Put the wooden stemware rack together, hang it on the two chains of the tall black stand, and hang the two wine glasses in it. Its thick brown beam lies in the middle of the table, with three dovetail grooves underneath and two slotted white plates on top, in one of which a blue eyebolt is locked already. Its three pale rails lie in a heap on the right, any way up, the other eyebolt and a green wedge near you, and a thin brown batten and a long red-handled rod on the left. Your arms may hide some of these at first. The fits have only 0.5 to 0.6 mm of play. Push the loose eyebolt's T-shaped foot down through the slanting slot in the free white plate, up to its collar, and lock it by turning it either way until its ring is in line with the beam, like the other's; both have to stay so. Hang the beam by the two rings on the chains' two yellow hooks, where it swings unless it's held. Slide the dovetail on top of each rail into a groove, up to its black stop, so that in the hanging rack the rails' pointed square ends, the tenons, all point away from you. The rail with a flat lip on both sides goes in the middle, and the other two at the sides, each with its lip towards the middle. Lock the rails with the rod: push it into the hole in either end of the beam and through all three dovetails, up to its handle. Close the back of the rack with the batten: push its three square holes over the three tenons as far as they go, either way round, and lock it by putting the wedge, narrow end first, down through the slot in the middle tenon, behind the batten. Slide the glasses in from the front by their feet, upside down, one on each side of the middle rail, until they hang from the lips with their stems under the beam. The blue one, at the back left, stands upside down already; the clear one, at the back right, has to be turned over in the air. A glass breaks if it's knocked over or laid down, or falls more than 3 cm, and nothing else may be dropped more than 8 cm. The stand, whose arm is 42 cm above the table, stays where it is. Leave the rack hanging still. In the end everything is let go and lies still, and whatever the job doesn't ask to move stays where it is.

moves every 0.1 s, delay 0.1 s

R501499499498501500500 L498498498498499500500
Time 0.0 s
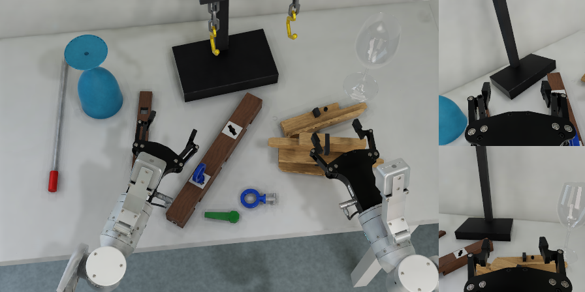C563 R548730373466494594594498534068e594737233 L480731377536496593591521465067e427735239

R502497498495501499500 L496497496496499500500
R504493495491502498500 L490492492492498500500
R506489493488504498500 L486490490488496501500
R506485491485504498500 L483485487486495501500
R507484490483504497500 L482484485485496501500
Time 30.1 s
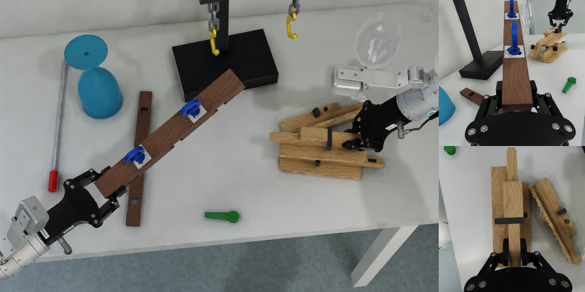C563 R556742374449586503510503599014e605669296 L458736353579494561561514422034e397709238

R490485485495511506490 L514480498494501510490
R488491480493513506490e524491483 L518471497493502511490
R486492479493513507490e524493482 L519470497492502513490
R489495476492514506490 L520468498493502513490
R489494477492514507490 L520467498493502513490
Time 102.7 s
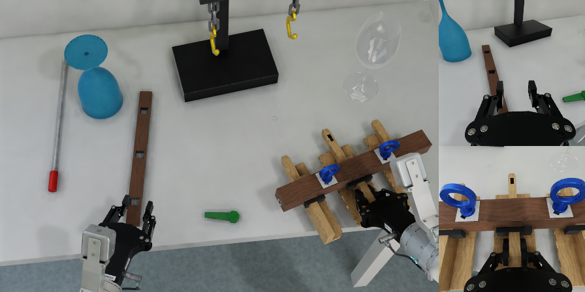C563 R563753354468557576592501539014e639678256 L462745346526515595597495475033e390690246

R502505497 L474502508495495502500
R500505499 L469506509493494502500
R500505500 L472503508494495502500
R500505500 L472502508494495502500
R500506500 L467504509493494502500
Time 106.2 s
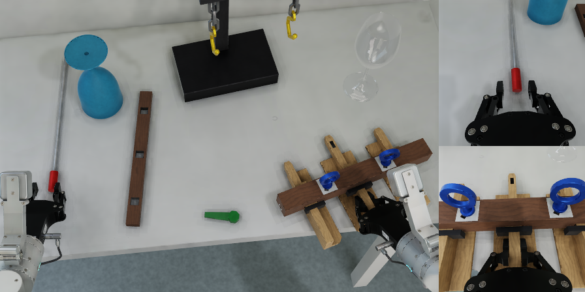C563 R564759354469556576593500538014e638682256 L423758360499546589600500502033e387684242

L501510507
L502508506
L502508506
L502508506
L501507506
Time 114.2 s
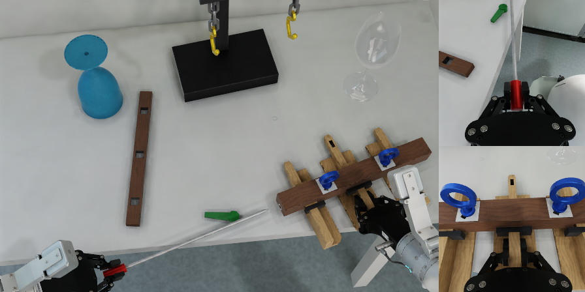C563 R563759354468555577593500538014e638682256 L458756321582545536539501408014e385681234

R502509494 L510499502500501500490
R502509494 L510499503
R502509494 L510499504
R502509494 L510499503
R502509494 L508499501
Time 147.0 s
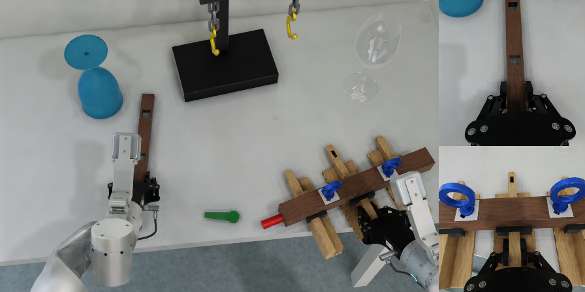C563 R564758348468560573592502539014e640679253 L463759366503565576600500497024e404707259

R497462511508497503490 L506460504500503494490
R495468510510495504490 L513460503499505490490
R492471510511493506490 L518461502498507487490
R497481509508496504490 L510472504499504492490
R498485508508496504490 L510473504499504491490
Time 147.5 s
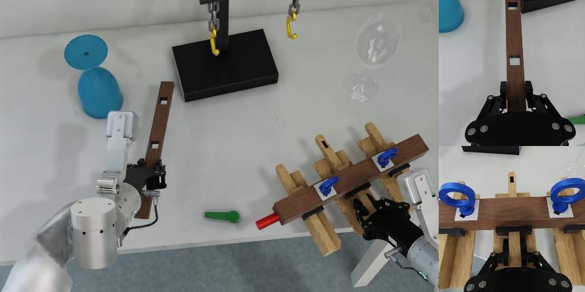C563 R560748349456550575588504548014e641677250 L470744365520567572598484488024e402703260

R493482507510493506490 L519471501497506487490
R496484507508495504490 L512474503499504490490
R497485508509495504490 L512473503499505490490
R492482507511493506490 L518470500497507487490
R495485507508495504490 L511474504499504490490
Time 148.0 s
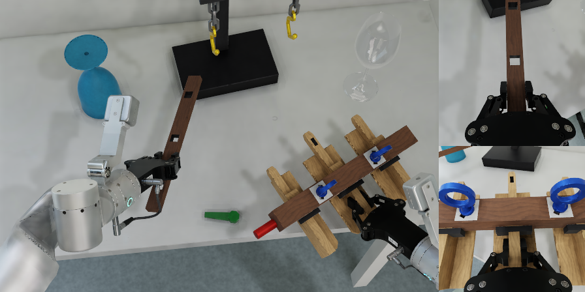C563 R555744348442537573580506560014e641678250 L480735364542565563590462479024e401701261

R495486507508495504490 L513474503498504490490
R492481507511492506490 L521470500496507487490
R494484506509495505490 L515473503499505490490
R496485507508495504490 L514474503499505490490e506503505
R492483506510492506490 L520470499497507486490e508504507
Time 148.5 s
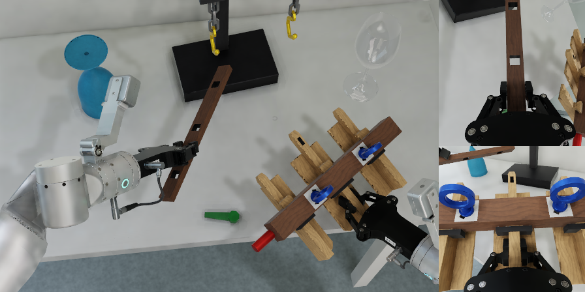C563 R551741348431525568572507569014e640680252 L488726363559559555580446473024e403700264

R494484507509495505490 L515476501498504489490
R495485507509495505490 L514477501498505490490
R492482506510493506490 L520471499497507487490
R495484507508495504490 L515474502498505490490
R497484507508496504490 L513478501499504491490
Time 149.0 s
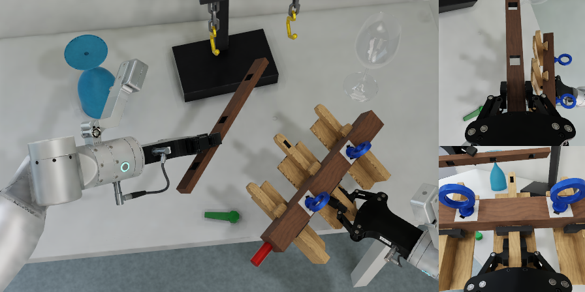C563 R546738347421512561561505579014e638684256 L498716362576549544563429470024e406702267

R496482507509496505490 L515478500498504491490
R496484507508496505490 L514480499498504491490
R499486508506498503490 L508484501500503494490
R501487508505499502490 L507489500500502496490e499494503
R500486507505499502490 L508492499500501497490e499494503
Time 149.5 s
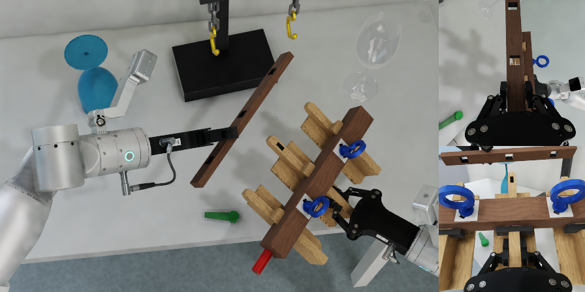C563 R544737346416504555555503584014e636686259 L504710361584540537552420469024e409702270

R500486507505500502490 L507493498501501498490
R501486507505500502490 L506493498501501497490
R501486507504500502490 L506494499
R502487508504501502490 L504497499
R502488508504501502490e500504498 L504498498
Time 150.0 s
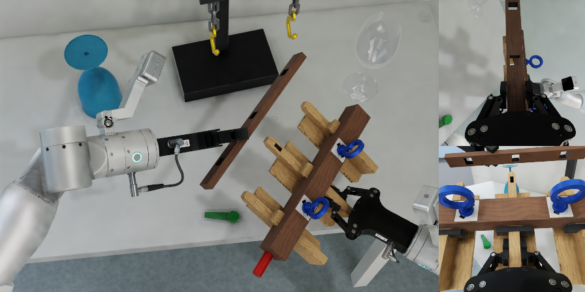C563 R543736347415502553553502585014e636687260 L507710360586537536549419468024e409702271

R502488507503501501490 L504500498
R502488507503501501490 L502499500
R502492504 L500497501
R502495503 L499496501
R501497502 L499496502
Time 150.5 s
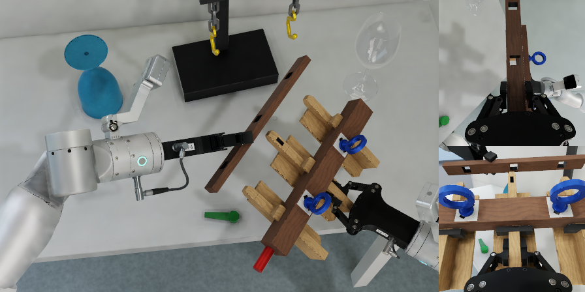C563 R543733348416499554554500584014e636688260 L509710359586537535548419468024e410702271

L498496502
L498496502
L498496502
L499497502
L499498501
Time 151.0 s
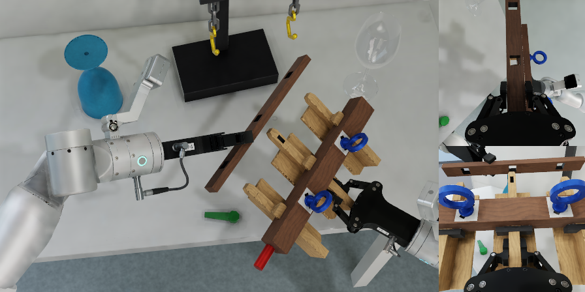C563 R543733348416499554554500584014e636688260 L509710359586537536549419468024e410702270

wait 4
L501500499
hold
L503501497
L504503495499499501490
L506505493
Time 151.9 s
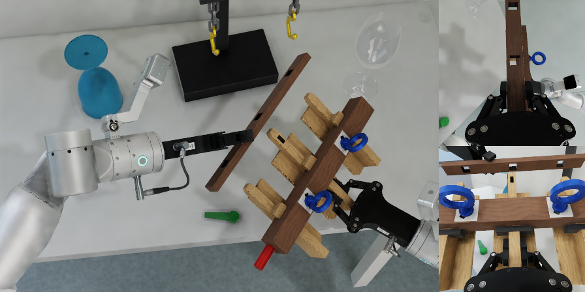C563 R543733348416499554554500584014e636688260 L509709359585537537549419468024e409702270

L507506492
L508508493
L508509493
L509510493
L509509493
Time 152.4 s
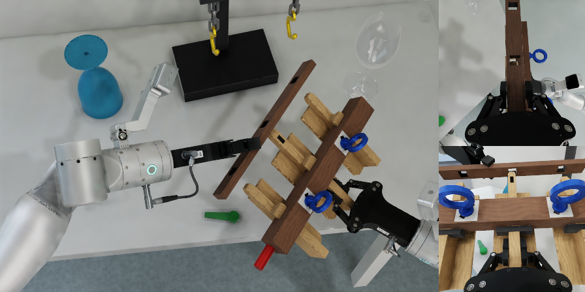C563 R543733348416499554554500584014e636688260 L512712356585538537550419468024e410704269

L509509493
L510509492
L511509491
L510508492
L507506494
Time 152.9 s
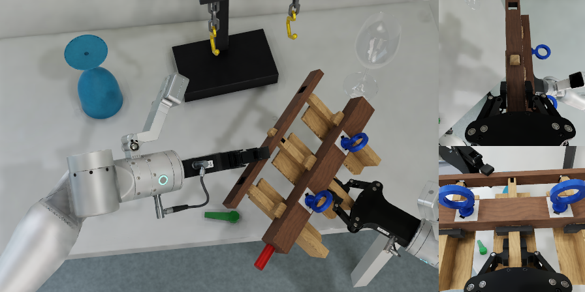C563 R543733348416499554554500584014e636688260 L516715354585538537550419468024e410705269

L507506495
L507506495
L507506495
L506505495
L505504496
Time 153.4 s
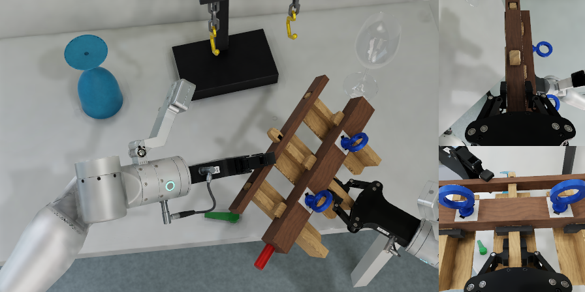C563 R543733348416499554554500584014e636688260 L518717353585538537550419468024e411706269

L504503497
L503503497
L503502497
L503502498
L502501499
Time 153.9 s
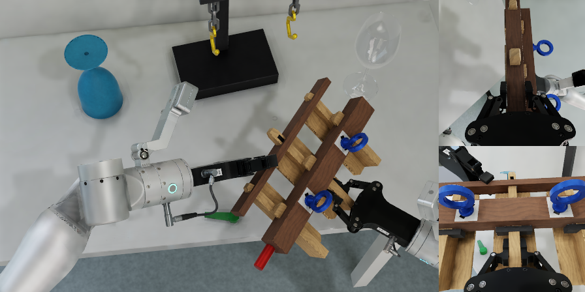C563 R543733348416499554554500584014e636688260 L518717352585538537550419468024e411707269

hold
hold
L501501499500500500514
L501501499500500500513
L500500499500500500511
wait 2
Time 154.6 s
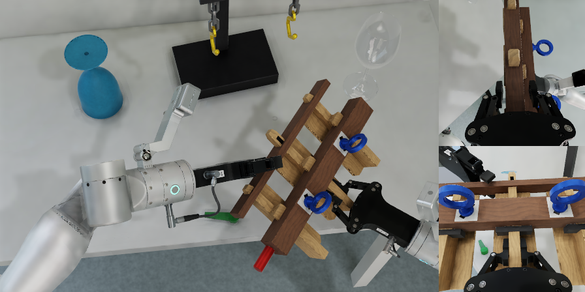C563 R543733348416499553553500585014e636688260 L519718352585538537550419468035e411707268

hold
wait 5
L498499499
L495498498
L488495496
L484494494
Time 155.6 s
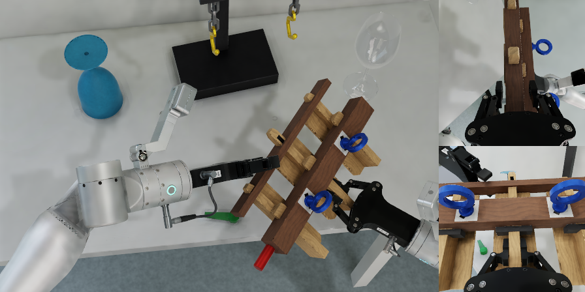C563 R543733348416499554554500584014e636688260 L517716351585538537549419469035e409706267

R503500500 L478496493501500502500
R507500500 L475499491502500504500
R515500500 L473508491503500508470
R522500500 L473516491504500512470
R527500501 L472523492505500515481
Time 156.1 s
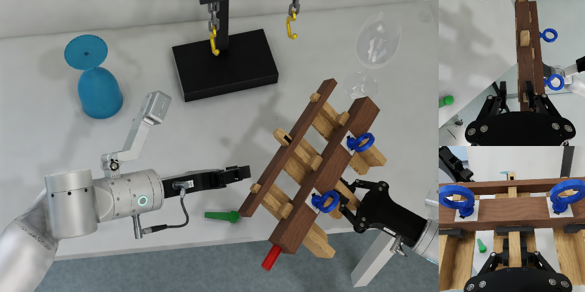C563 R548733348416499554554501584014e636687259 L505718347580545539558426466007e402703261

R529500501 L473526492506501516500
R521500501 L483519494504501511500
R518500501 L486520494504500511500
R518499500 L485526492505500515500
R516499501 L489530490506500517500
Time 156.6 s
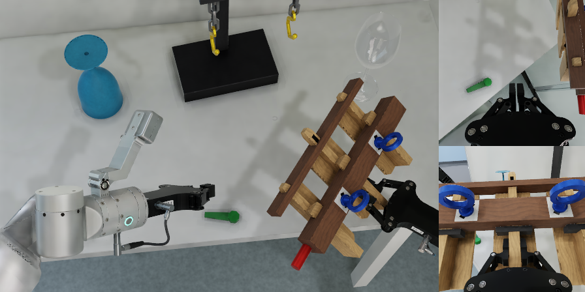C563 R559733349416499554554500584014e638686256 L495729343567560543574446460002e398700257

R509500501 L496529490506501518500
R503500500 L502529489506501517500
L506527490506502517500
L508525490505502515500
L508521491505502513500
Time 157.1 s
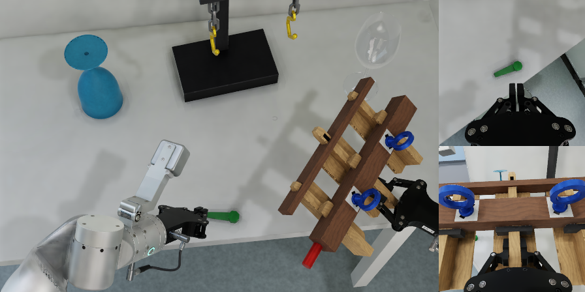C563 R561733349416499554554500584014e638685256 L493744339546574550587476456002e400702258

L506517493504501511500
L505509496502501505500
L505507496502501504500
R500499500 L503509497502500506500
L504510495501501505500
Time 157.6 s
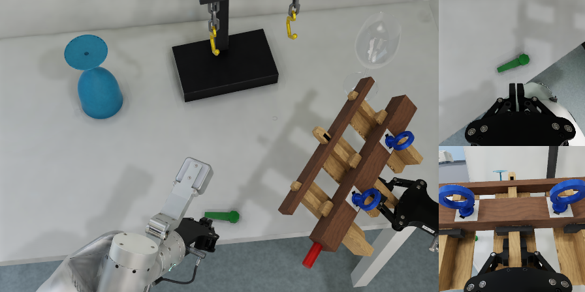C563 R561733349416499554554500584014e638685256 L494750338535577553589490455002e404705261

L504508496502501504500
L502508497502501505500
R499500500 L504508496501501505500
L503508497501501505500
L503505498501501503500
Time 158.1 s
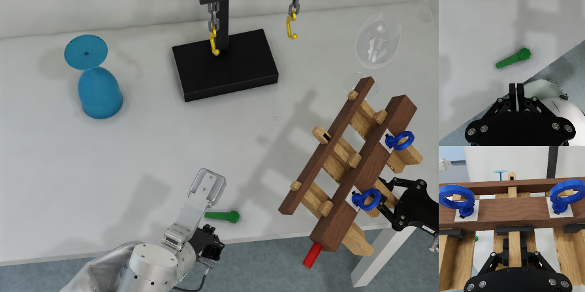C563 R561733349416499554554500584014e638685256 L495753336529578555589498454002e406706263

L501503499
L501501500
hold
hold
L502504502
L504507505
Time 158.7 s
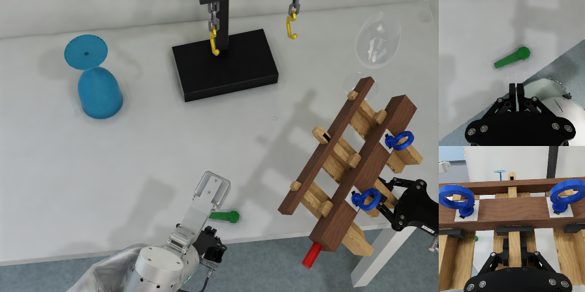C563 R561733349416499554554500584014e638685256 L496754337529578555589500454002e407707264

L507514510
L510519514
L508520513
L507517510
L502512510
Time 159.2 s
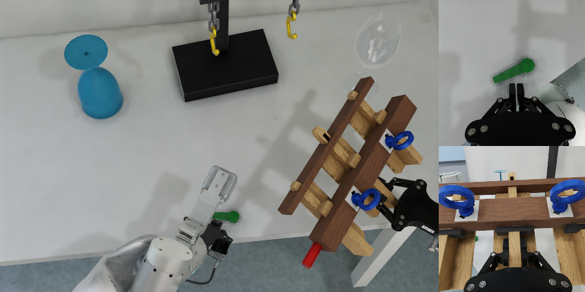C563 R561733349416499554554500584014e638685256 L498762343529578555589500454002e411709266

L498507510
L497502515
L497500519
L502500520
L506500519
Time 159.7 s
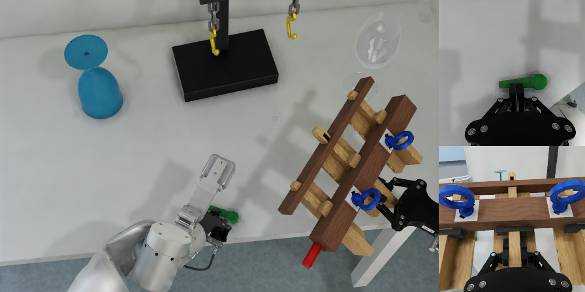C563 R561733349416499554554500584014e638685256 L498764350529578555589499454001e414709269

L512500515
L515499512
L514495507
L511490504
L504484495502500499500
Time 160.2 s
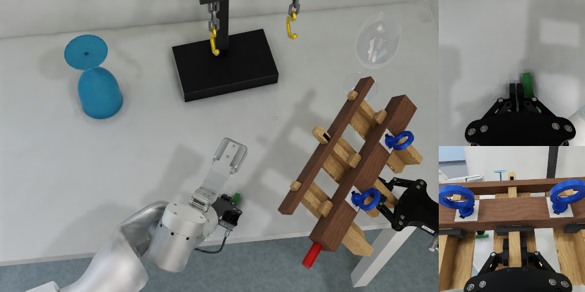C563 R561733349416499554554500584014e638685256 L503762355529578555589500454001e417709272

L499480487504500498500
L493485479504500498535
L492491477504500498535
L492495479503500498524
L493496484502500498507
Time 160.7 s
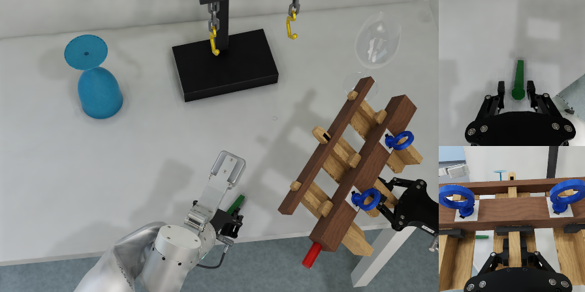C563 R561733349416499554554500584014e638685256 L502756346532574560589500454035e413709268

L494497488502499499500
L496498493
L498498493502500500500
L497498494
L497499493501500499500
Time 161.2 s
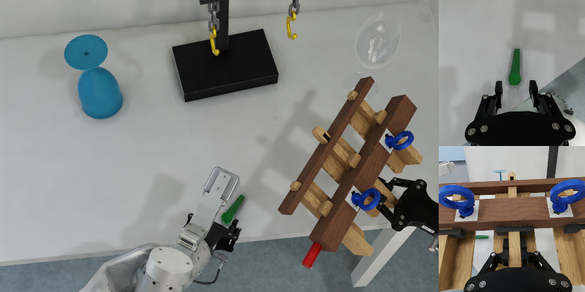C563 R561733349416499554554500584014e638685256 L501754342532572562589500454036e409709264

L497499493
L497499492501500499500
L497498494
L498500497
hold
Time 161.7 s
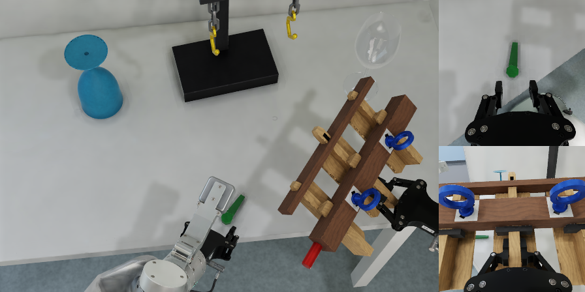C563 R561733349416499554554500584014e638685256 L500754339533570563589499454036e407709262

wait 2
L501503503499502501500
L502506507498505502500
L504508512497507503500
L505509514497507503500
L505508514497506502500
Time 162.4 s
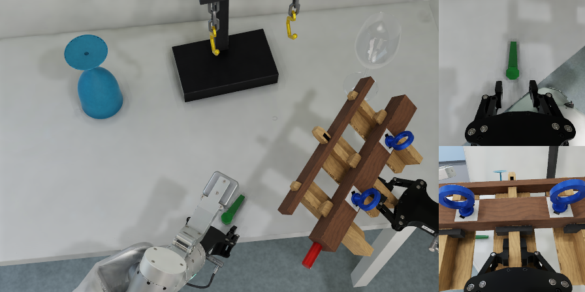C563 R561733349416499554554500584014e638685256 L501758342536574557585500447036e408708264

L503503508499503501500
L502502507
L504504505500501501500
L504505505
L505504505
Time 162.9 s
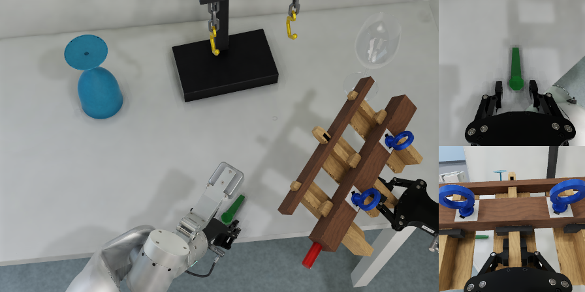C563 R561733349416499554554500584014e638685256 L502761345536576554583500444036e410707267

L504503504
L504503504
L504504505
L503502503500501500463
L502500501499501500463
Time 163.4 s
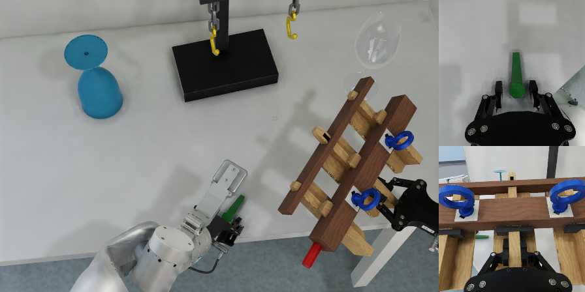C563 R561733349416499554554500584014e638685256 L503763347536576554583500444024e412708269

L501499500499501500476
L501499501500500500481
L501499500500500500481
L501499500500500500481
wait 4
L500495501
L500491501
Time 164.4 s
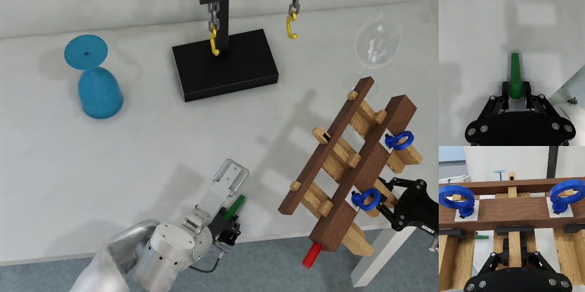C563 R561733349416499554554500584014e638685256 L503763347536577553583500444019e412707269

L500480501
L500473500
R499499500499499499490 L498470502502503502490
R499498501 L497471503503506504490
R498495501499498498490 L495474504504510507490
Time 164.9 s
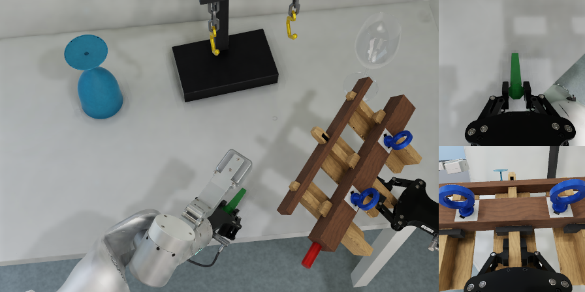C563 R560732349415500553553500585014e638684256 L503751347536577553580503440019e411702272

R497495501497497497490 L494477504505513509490
R496492502497497497490 L493480504505514511490e492463513
R497491502498497497490 L492481504505515512490e493457514
R497491502498497497490 L490480507507515513490
R497492502497497497490 L490481506506515512490
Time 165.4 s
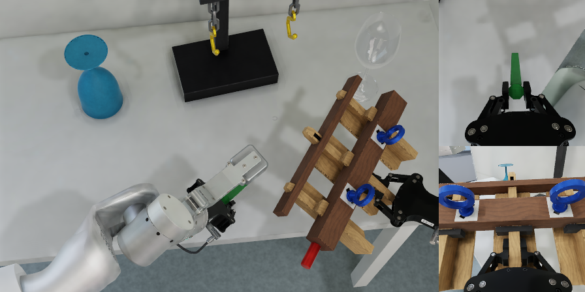C563 R559730349413508548549502587014e639682256 L500741348535580549559522422019e409687277

R496492502497497497490 L492481504505515512490e497455507
R496492502497497497490 L490480505506515512490e498451506
R497491502497497497490 L490479507507515512490
R497491502498496497490 L490481506506515512490
R497491502498496497490 L492481505506515512490
